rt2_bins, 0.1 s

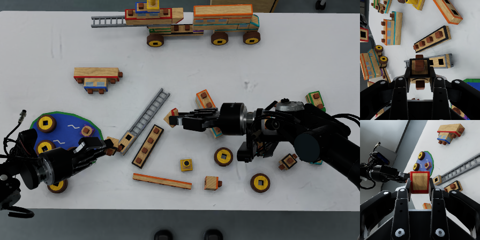R 395 28 164, 10 94 -34, 46 -35 -82, 31. L 336 207 108, 41 -68 -61, -39 47 -79, 32. Camera 166 21 1005, 26 0 -97, -1 -100 0

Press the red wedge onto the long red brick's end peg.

0 128 128 128 128 128 128 255 127 133 127 139 122 121 255
